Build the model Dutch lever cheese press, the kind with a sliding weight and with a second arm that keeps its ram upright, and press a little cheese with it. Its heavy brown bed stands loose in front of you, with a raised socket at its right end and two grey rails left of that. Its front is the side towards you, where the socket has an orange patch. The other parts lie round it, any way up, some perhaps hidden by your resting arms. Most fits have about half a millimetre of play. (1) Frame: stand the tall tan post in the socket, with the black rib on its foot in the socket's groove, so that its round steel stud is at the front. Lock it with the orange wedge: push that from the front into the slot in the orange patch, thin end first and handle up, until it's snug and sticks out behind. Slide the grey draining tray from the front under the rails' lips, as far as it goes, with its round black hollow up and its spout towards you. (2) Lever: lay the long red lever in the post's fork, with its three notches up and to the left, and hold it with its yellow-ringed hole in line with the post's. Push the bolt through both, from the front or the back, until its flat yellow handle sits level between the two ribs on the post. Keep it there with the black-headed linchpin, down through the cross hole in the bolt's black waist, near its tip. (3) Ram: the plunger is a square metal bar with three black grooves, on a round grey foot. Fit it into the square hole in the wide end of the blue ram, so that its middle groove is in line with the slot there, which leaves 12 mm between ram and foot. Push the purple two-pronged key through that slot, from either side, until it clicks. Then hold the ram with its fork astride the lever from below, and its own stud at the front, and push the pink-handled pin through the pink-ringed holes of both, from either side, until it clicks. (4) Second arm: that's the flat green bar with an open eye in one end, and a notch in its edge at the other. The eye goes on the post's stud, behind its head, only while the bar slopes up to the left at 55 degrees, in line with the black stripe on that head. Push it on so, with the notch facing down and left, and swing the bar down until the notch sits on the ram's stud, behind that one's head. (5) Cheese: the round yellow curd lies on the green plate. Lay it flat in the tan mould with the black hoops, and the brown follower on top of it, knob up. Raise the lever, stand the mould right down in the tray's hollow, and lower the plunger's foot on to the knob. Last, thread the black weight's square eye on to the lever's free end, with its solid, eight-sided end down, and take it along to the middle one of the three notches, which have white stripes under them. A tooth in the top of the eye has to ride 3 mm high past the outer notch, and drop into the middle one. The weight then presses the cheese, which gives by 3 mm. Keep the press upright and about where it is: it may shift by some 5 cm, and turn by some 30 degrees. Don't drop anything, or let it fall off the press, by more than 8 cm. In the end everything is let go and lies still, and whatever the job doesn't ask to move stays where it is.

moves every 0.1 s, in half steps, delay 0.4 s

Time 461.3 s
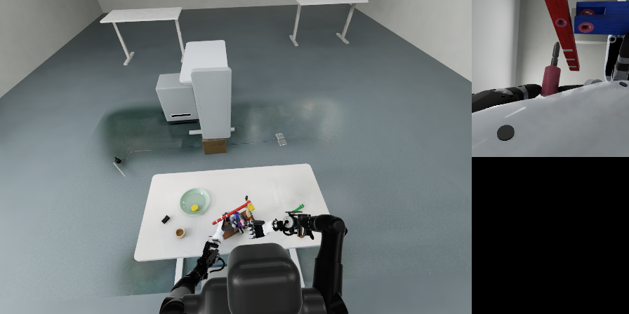C549 R503754356406477526479597509015e584682326 L493773376589472537464507593026e437748282

hold
L500498500
L500492500
L498490500
L496490500
L496490500
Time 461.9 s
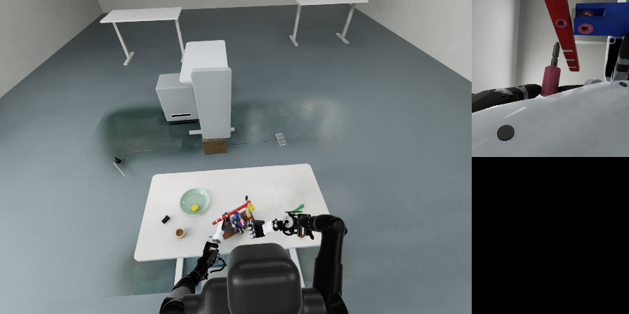C549 R503754356406477526479597510015e584682326 L493773376588471537463507593026e437748282

L498490498
L498496498
hold
hold
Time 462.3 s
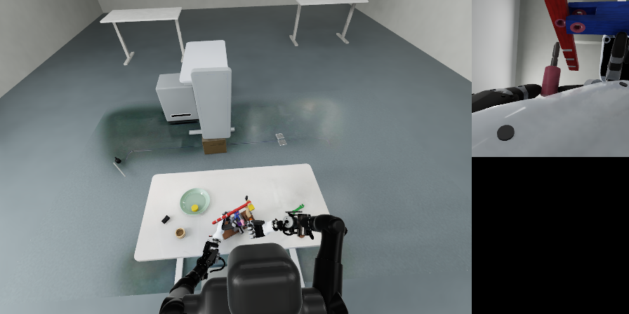C549 R503754356406477526479597510015e584682326 L493770376588471538463507593026e436748281

hold
L500494500
L498488500
L498484500
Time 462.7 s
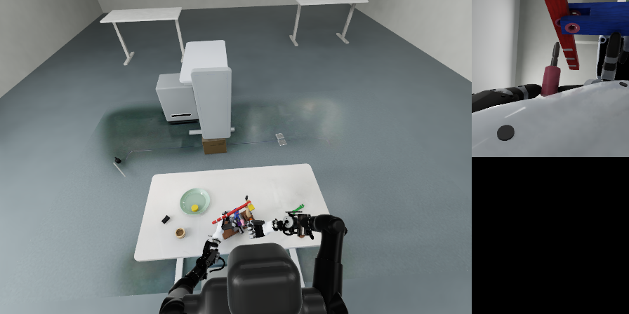C549 R503755356406477526479597510015e584682326 L493769376588471538463507593026e435748281

L498486500500502502490
L500488500
L498490500
L498496500
hold
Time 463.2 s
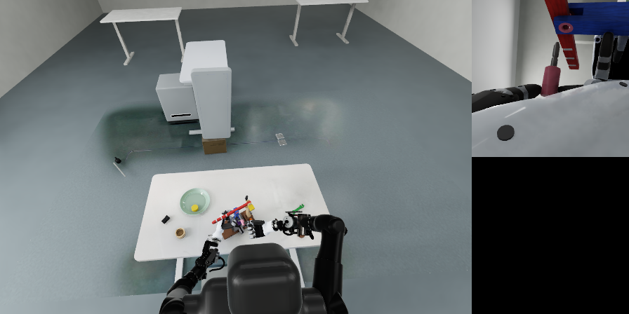C549 R503755356406477526479597510015e584682326 L493767376588471537463507593026e433748280

hold
hold
R498500506
R493500514498500498490
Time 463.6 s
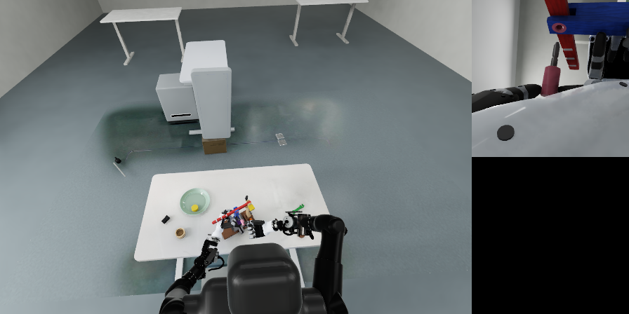C549 R503755356406477526479597510015e584682326 L492765376589472537464507593026e432748280

R491500515496500498490
R491498513
R493500510498502500490
R495502508
R496502506
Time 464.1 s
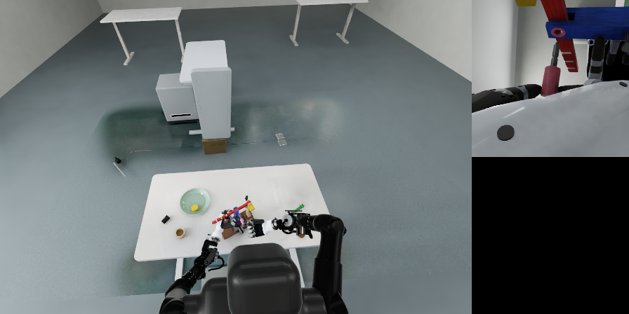C549 R503755357406478526480598509015e583682327 L492766376589472537464507593026e432748280

R495500508
R495500508
R495500508
R496502506
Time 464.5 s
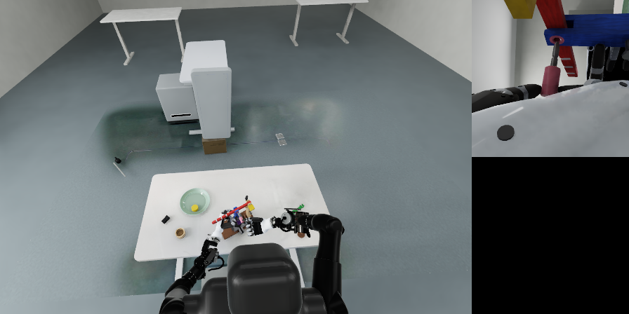C549 R501754360406479527480598507015e582683327 L492766376589472537464507593026e432748280

R498502504
hold
hold
hold
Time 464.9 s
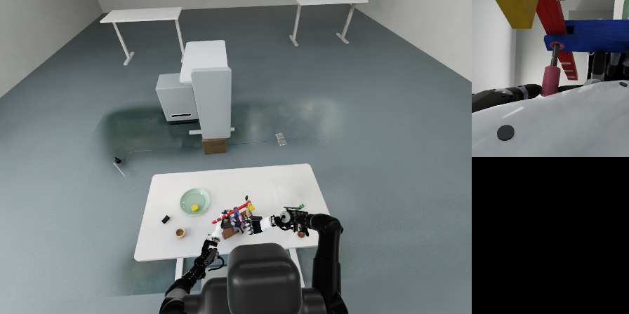C549 R501754361406479527480598507015e581683327 L492766376589472537464507593026e432748280

R498500504
R495502508502500500490
R495502510
R495502508504500500490
R498502504
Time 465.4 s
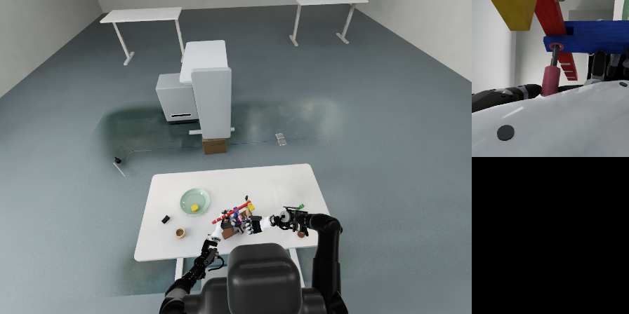C549 R500754362406479527480598507015e581684328 L492766376589472537464507593026e432748280

hold
hold
hold
R500496500 L500496500
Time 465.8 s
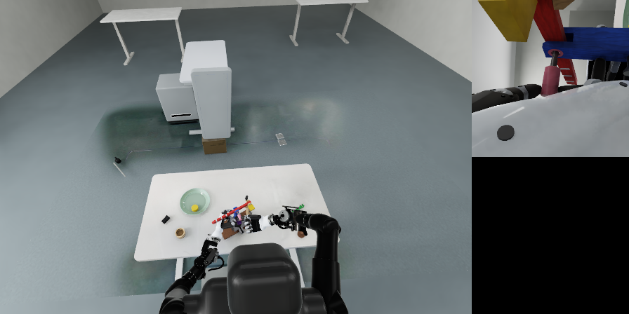C549 R499754363406478527480598509015e580685328 L492766376589472537464507593026e432748280

R500494500 L502492500
R498494504 L502494500
R498498506
R495498508
R495498510
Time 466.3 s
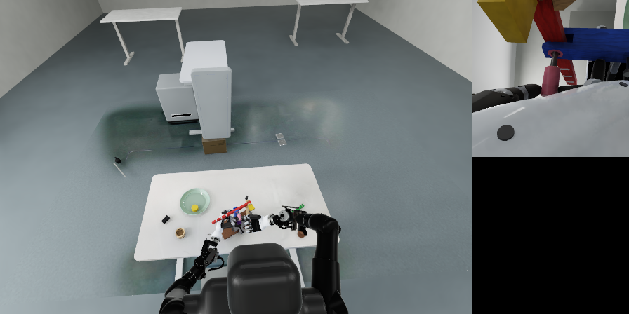C549 R499754364406478527480597510015e580685328 L492766376589472537464507593026e432748280

R496498506
R496500506
R495500508
R495500508
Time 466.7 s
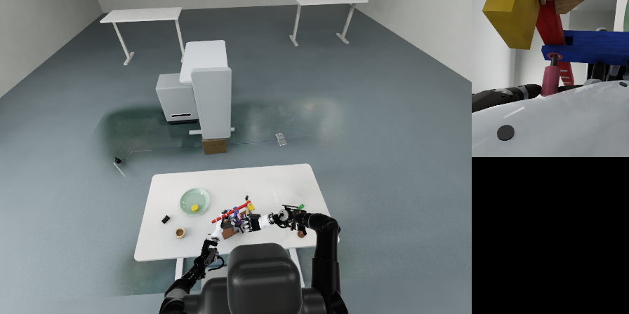C549 R499754365406478527480598510015e579685328 L492765376589472537463507593026e431748280

R496500506
R496500506 Le493496510
R496500506 Le493494510
R496498506 L496496504
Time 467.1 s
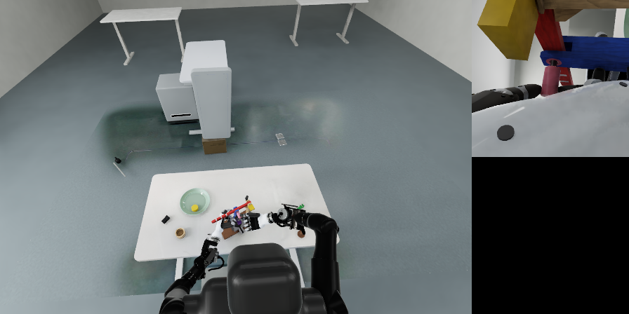C549 R498754366406478527480597510015e578685328 L492765376589472537463507593026e431748280

R496498506
R496500506
R498500504
hold
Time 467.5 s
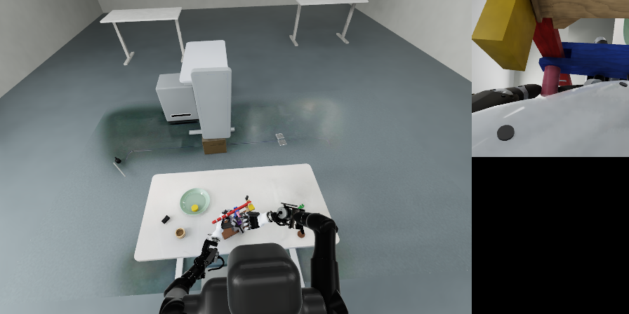C549 R497754367406478527480597510015e578686329 L493765376589472537464507593026e431747281

hold
hold
hold
hold
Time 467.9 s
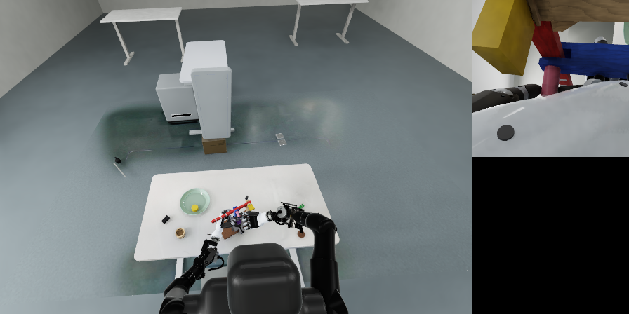C549 R497754368406478526480598509015e577687329 L492765376589472537463507593026e430747281

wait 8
R500500500498500500490
R500500500498500500514
hold
hold
R500500500500500500493
R500500498500500500493
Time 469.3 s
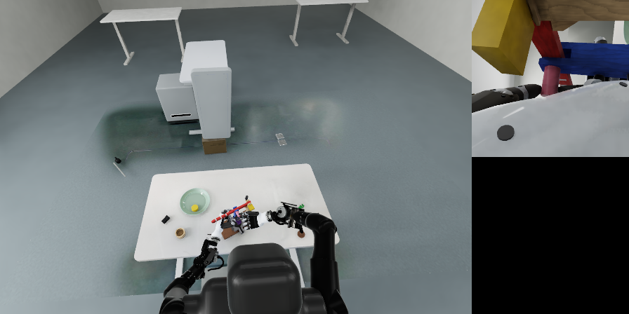C549 R497754368406478526480598509015e577687329 L492765376589472537463507593026e430747281

hold
hold
hold
hold
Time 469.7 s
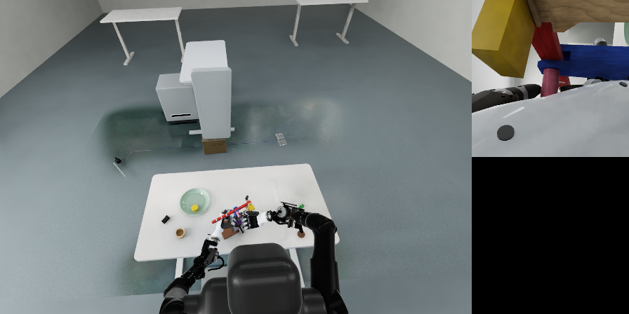C549 R497754368406478527480598509018e577687329 L492765376589472537464506593026e430747281

R500500500500500500509
R500500500500500500509
hold
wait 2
R500500500500500500516
